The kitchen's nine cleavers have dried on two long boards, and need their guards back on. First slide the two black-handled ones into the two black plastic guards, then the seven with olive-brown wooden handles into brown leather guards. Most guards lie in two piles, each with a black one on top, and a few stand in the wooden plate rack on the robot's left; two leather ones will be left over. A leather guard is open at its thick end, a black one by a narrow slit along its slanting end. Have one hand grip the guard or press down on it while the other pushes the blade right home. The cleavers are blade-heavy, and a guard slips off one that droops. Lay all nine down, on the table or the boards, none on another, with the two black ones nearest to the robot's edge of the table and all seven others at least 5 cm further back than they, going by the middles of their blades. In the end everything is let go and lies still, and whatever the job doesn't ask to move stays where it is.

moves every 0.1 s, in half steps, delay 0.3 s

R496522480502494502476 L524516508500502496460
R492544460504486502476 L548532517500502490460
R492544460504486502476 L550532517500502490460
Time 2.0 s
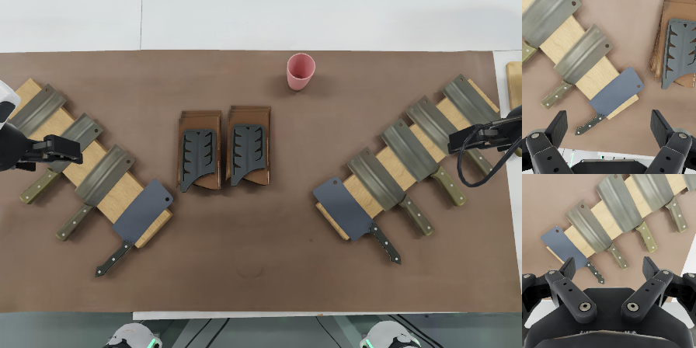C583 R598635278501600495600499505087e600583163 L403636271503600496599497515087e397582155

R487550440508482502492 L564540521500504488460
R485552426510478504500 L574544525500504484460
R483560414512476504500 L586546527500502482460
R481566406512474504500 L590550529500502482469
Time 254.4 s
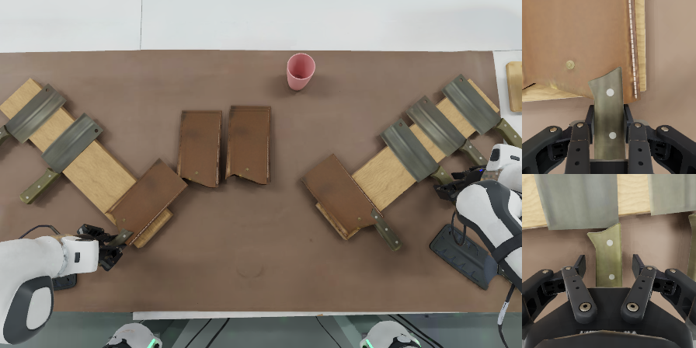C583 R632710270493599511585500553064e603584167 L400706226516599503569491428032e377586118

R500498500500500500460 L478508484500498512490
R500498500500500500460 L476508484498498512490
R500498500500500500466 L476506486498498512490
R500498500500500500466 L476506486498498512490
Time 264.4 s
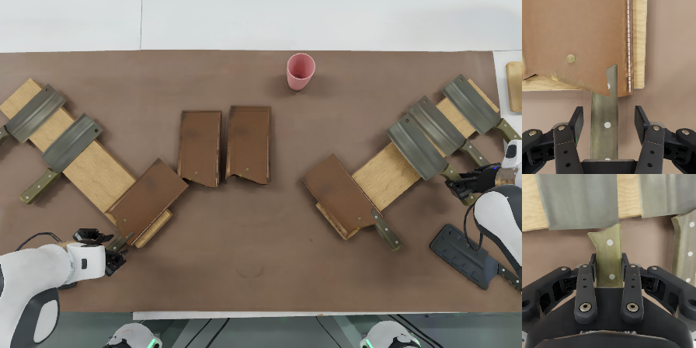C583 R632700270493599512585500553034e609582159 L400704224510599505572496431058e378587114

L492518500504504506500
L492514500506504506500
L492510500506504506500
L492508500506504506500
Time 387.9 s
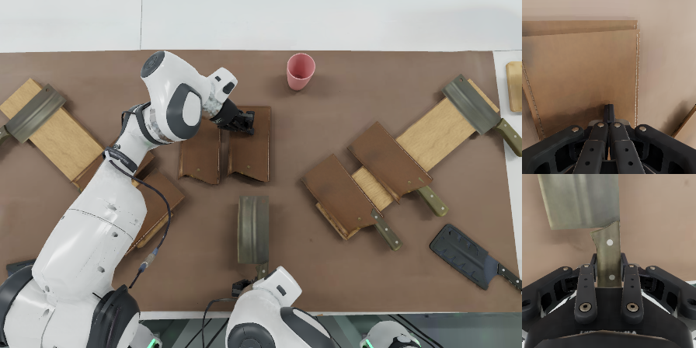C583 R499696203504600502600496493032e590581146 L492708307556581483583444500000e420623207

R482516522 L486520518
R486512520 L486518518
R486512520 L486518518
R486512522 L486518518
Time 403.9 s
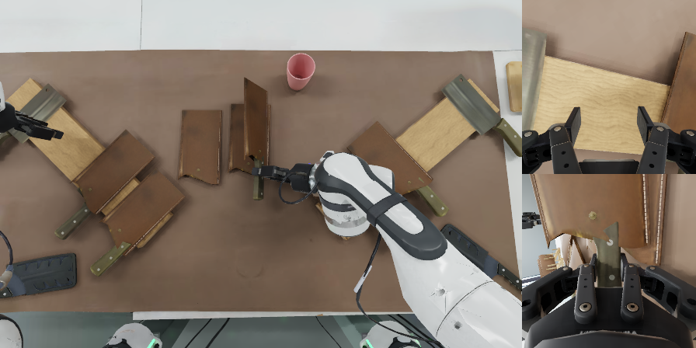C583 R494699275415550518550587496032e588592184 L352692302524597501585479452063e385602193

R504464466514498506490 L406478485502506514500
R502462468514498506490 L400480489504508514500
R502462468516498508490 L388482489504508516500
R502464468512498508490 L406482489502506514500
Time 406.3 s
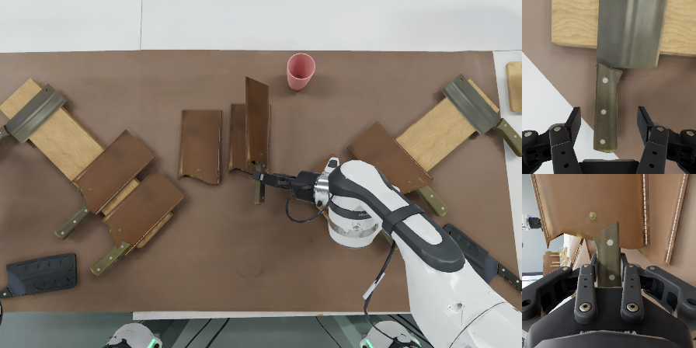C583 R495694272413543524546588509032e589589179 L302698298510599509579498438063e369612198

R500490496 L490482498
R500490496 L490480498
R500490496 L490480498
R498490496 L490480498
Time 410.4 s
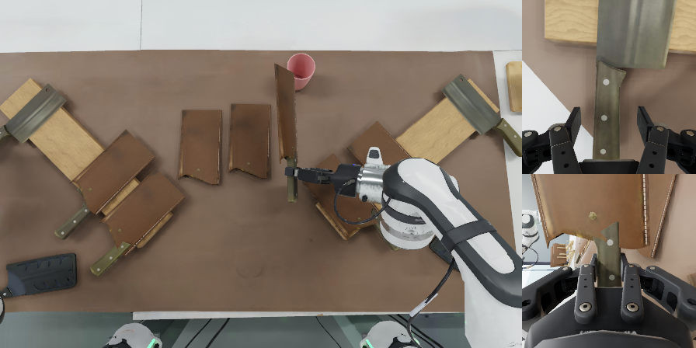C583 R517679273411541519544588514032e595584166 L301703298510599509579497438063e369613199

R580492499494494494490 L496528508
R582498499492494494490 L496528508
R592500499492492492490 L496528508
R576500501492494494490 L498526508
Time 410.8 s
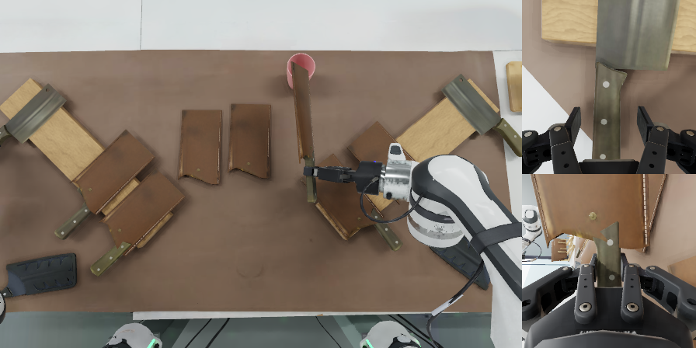C583 R530676273410542515544588517032e598583164 L302705298510599509579497438063e369614200

R578500505492494494490 L498526508
R580502507494494494490 L498524506
R590504509494492494490 L496524506
R574506511494494494490 L496522506
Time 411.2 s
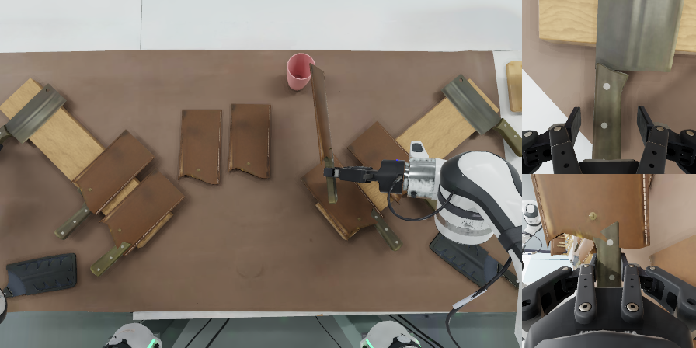C583 R541676273410543512544588517032e600583164 L302707298510599509579497438063e369614200

R580510513494494494490 L496520506
R584518515496492492490 L496518506
R594522515496490492490 L496518506
R576524519496490494490 L498514506
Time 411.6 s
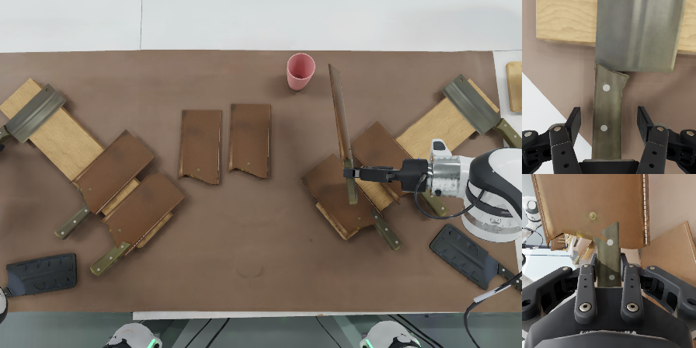C583 R552674272410543510544588518032e602583164 L302708298510599509579497438063e369615200

R580530521494490496490 L500510504
R586536521494488494490 L500504502
R596540523494488494490
R580538523496490494490
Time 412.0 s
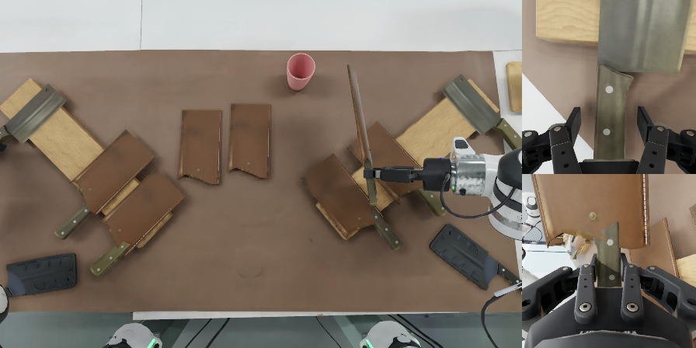C583 R564674272411544507545587519032e605583165 L301710299510599510579498439063e369615201

R584538523496490494490
R588540519494488494490
R600540519494488494490
R584538519494490494490
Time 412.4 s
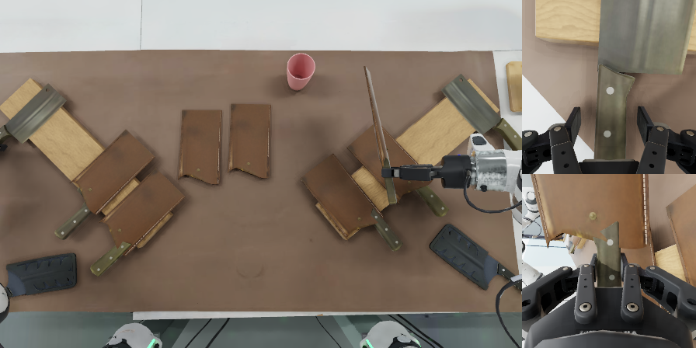C583 R575675273411545504545587521032e608585170 L301710299510599510579499439063e369616201

R588540519494490494490
R592542517494488492490
R600544517494486492490
R584542517494488492490
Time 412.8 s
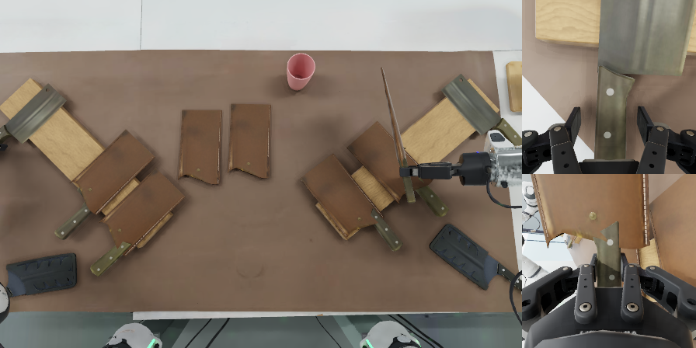C583 R588677273411545501544587522032e612588175 L302710299510599510579499438063e369616201

R590544517492490492490
R594546515492488492490
R604546513492488492490
R588544513492488492490
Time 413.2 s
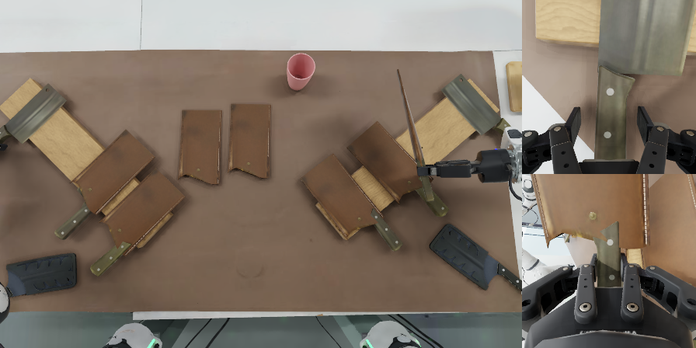C583 R599678274411546497544586524032e617591180 L301710299509599510579499439063e369615201

R592546513492488492490
R594548513492488492490
R600550513492488492490
R588548511492488492490
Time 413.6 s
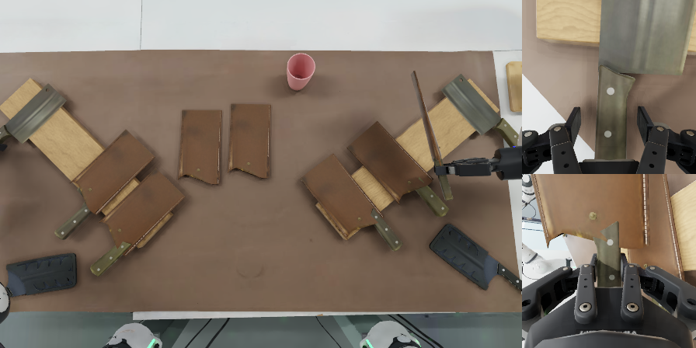C583 R610679274412547495544586526032e620594184 L301710299509599510579499439063e369615201

R582550511492490492490
R572548509492490492490
R566548507492490492490
R558546505490490492490
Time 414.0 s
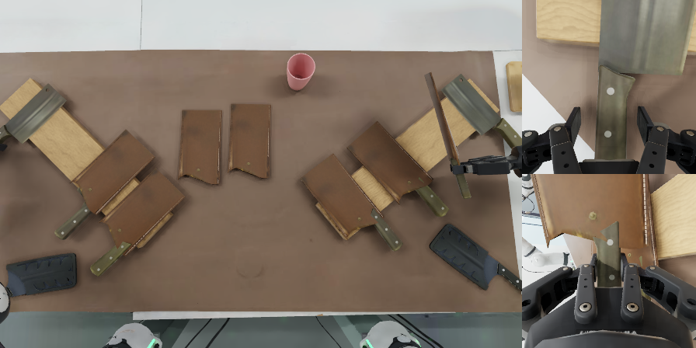C583 R621680275412547492544586527032e625599189 L301710299509599510579499439063e369615201

R552544503490490492490
R546544503490492492490
R542544501492492492490
R540544502492492492490
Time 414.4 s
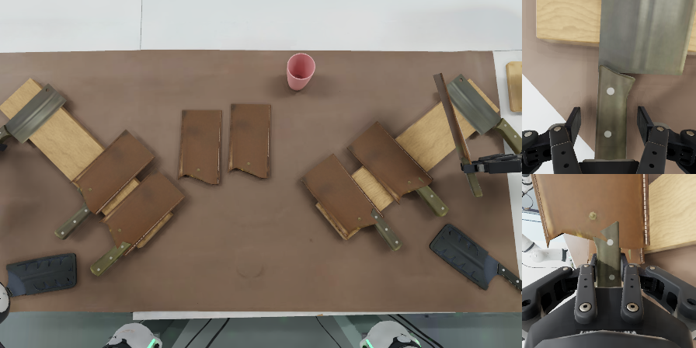C583 R628681276413547490543586528032e628602192 L301710299509599510579499439063e369615201

R538544500492492492490
R538544500490494492490
R534544500490494492490
R528542500490494492490
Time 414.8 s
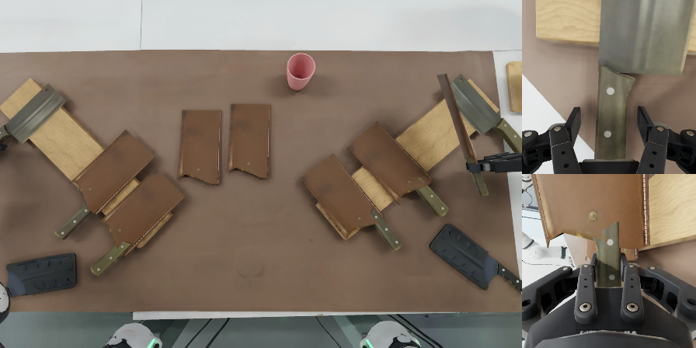C583 R631681276413548489543585529032e630605193 L301710299509599510579499439063e369615201

R522542498490494492490
R520542498490494492490
R518542498490496492490
R518542498490496492490
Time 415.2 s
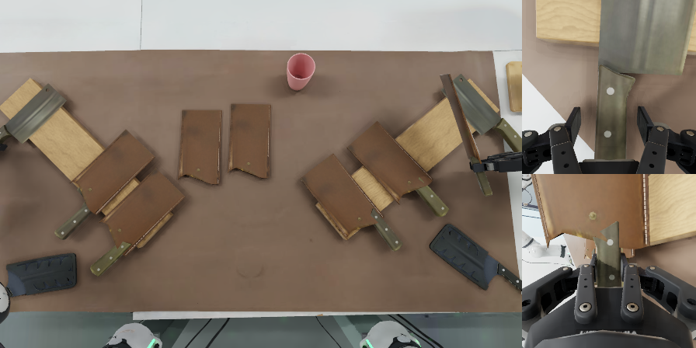C583 R633682277413548488543585529032e631606194 L301710299509599510579499439063e369615201

R518542498490496492490
R518542498490496492490
R518542498490496492490
R518542498490496492490
R518542498490496492490
R514536500492496494490
R508526502494498496490
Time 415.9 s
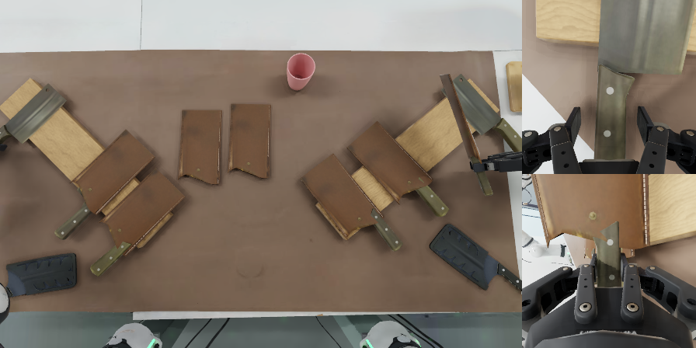C583 R634682276413548488544585529032e632607195 L301710299509599510579499439063e369615201

R502512502
hold
R498496498
R498496498
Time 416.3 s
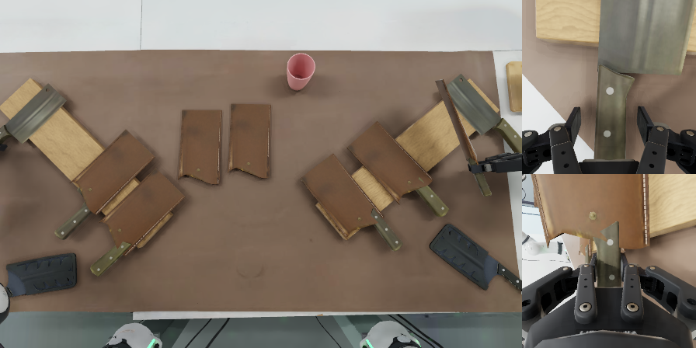C583 R636687277414549485545585527032e633609197 L301710299509599510579499439063e369615201

R498498498
R498498496
R498498496
R498498496
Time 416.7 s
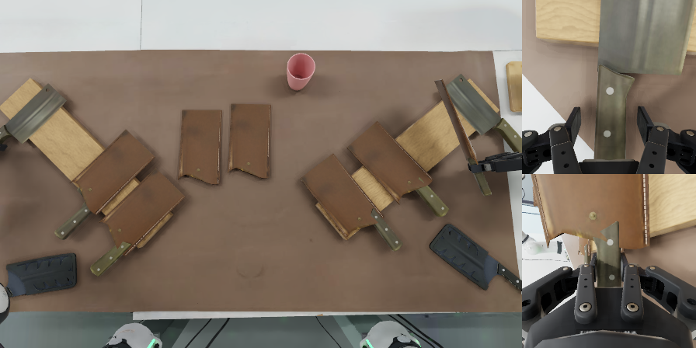C583 R636687277415550485545585528032e633610197 L301710299509599510579499439063e369615201

R496498498
R496498498
R496498498
hold
R528502498498498498490
R558506499498496498490
R580510503498494498490
R586526509498490496490
R586542511496486492490
R558560513492482482490
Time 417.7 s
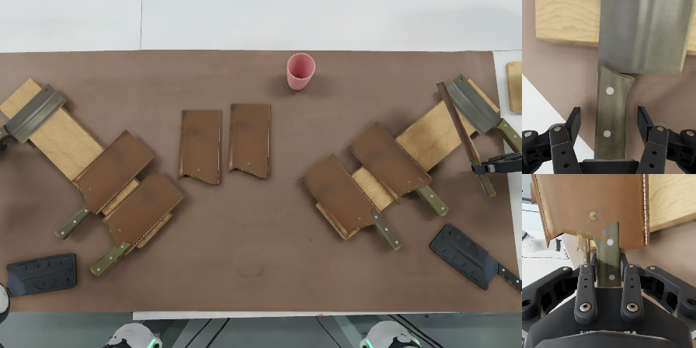C583 R640686276416551483546584527032e635613198 L301710299509599510579499439063e369615201

R532572516490478474490
R506566516498482466490
R490552516506486460490
R484536514515492454490
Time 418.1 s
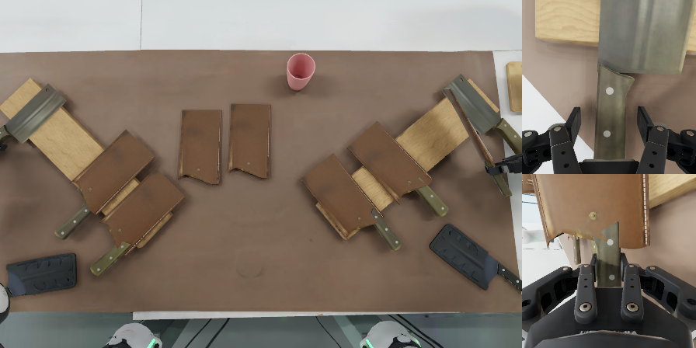C583 R651693276421557475551582527032e638620203 L301710299509599510579499439063e369615201

R480520502521494454490
R480510486527498454490
R476508476531498456490
R474512468532498460490
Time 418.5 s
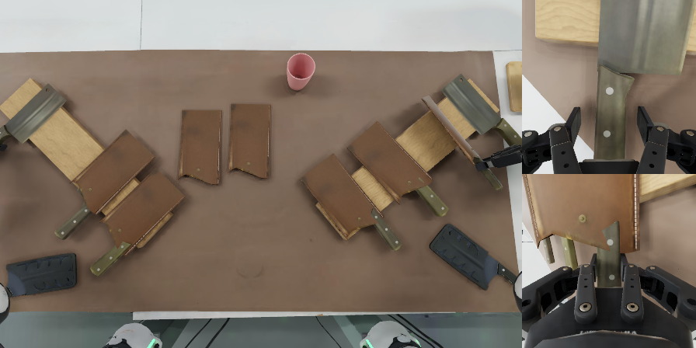C583 R651702281438574473566567533032e631618204 L301710299509599510579499439063e369615201

R472514464532498462490
R474516466530496464490
R476516468530496466490
R478514470528496468490
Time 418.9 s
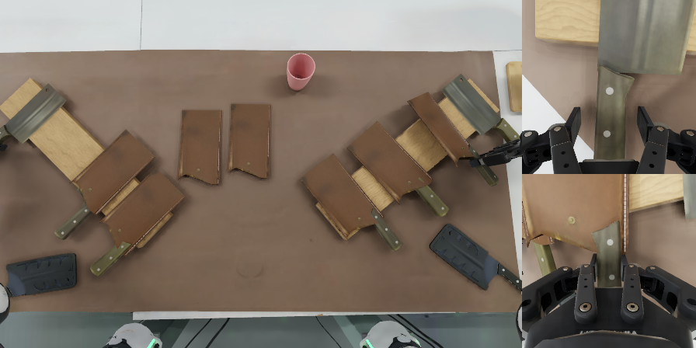C583 R649703283459590484580544542032e619604197 L301710299509599510579499439063e369615201

R478512472526498470490
R480510474522500472490
R480510476520500474490
R482510478520500474490
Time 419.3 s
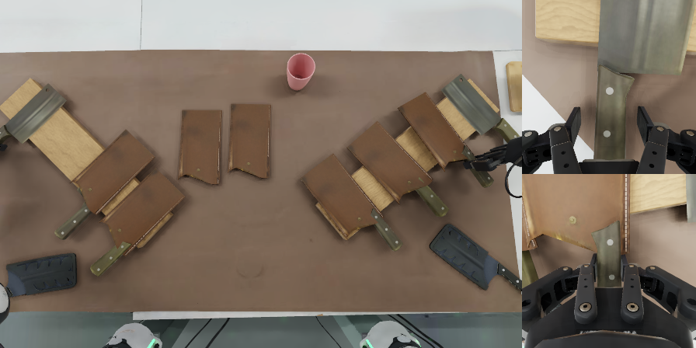C583 R648706283478598498585520549032e612594187 L301710299509599510579499439063e369615201

R482512480520500474490
R482508480514500480490 L500500500500500502460
R482506478508500488490 L500500500500500502460
R484502480504500496490 L500500500500500502460
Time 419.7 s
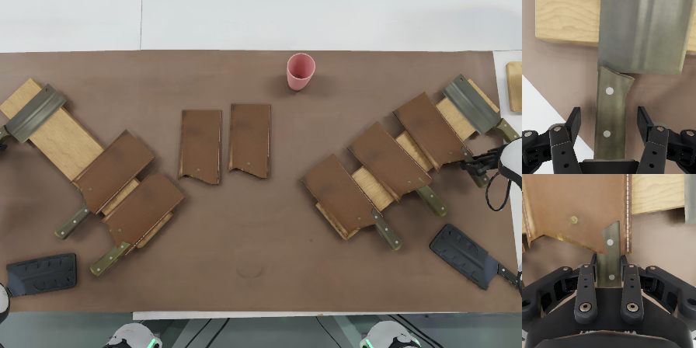C583 R648708283491599508586504550032e609590181 L301710299509599510579499439062e369615201

R486502480 L500500500500500502460
R488502482 L500500500500500502468
R488502482 L500500500500500502468
R490502482 L500500500500500502468
